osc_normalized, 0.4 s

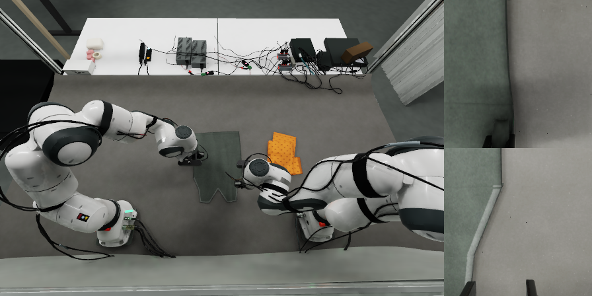R 122 -154 93, 0 0 -100, 0 -100 0, 40. L 312 138 16, 0 -1 -100, -1 100 -1, 13. Camera -63 -5 1060, 39 -2 -92, -2 -100 2

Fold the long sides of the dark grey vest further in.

[0.000, 0.000, 0.000, 0.000, 0.000, 0.000, 0.10, 0.001, -0.059, 0.261, 0.230, 0.002, 0.000, 1.00]
